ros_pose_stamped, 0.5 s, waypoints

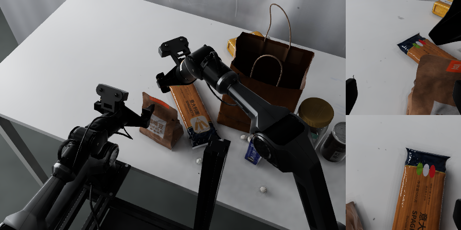R 301 205 151, 32 42 -85, 79 -61 0, 100. L 176 284 138, 91 -3 -40, 0 -100 7, 100. Camera -323 -75 933, 52 25 -82, 43 -90 -1
right_pose: {position: {x: 0.3012, y: 0.2053, z: 0.1507}, orientation: {x: -0.862, y: -0.426, z: -0.246, w: 0.122}}
right_gripper: {position: 0.0998}
left_pose: {position: {x: 0.1758, y: 0.2841, z: 0.1383}, orientation: {x: 0.837, y: 0.018, z: 0.545, w: 0.029}}
left_gripper: {position: 0.0998}

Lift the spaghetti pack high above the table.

right_pose: {position: {x: 0.3170, y: 0.1772, z: 0.0795}, orientation: {x: -0.911, y: -0.376, z: -0.160, w: 0.060}}
